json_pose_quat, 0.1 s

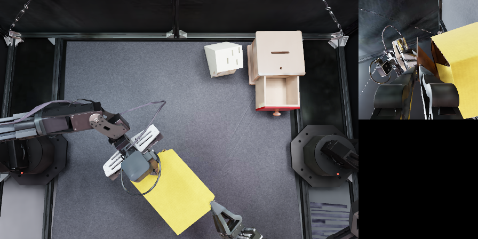R -126 -88 222, 74 67 -2, -22 22 -95, 3. L -45 55 221, -56 -49 -66, 66 -75 -1, 0. Camera -3 -1 857, 14 0 -99, 0 -100 0
{"right": {"position": [-0.126, -0.088, 0.222], "rotation": [0.678, -0.597, 0.390, -0.180], "gripper": 0.003}, "left": {"position": [-0.045, 0.055, 0.221], "rotation": [0.141, 0.853, 0.324, -0.385], "gripper": 0.000}}

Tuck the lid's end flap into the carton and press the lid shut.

{"right": {"position": [-0.127, -0.087, 0.221], "rotation": [0.696, -0.552, 0.446, -0.110], "gripper": 0.000}, "left": {"position": [-0.046, 0.056, 0.226], "rotation": [0.145, 0.851, 0.323, -0.388]}}
